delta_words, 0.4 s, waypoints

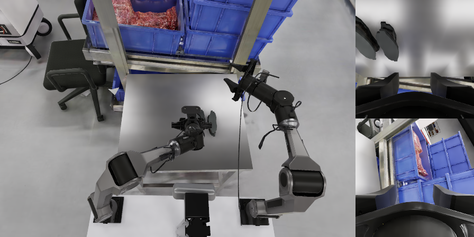R 214 633 531, -63 22 74, 24 -86 45, 56. L 74 829 427, 0 72 70, -100 0 0, 47. Camera 948, 2 88 47, 100 -2 0

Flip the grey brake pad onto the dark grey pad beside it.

R right 0 tipaway 0 open 1 L left 13 down 4 away 2 tipnear 1 tipleft 1 close 1
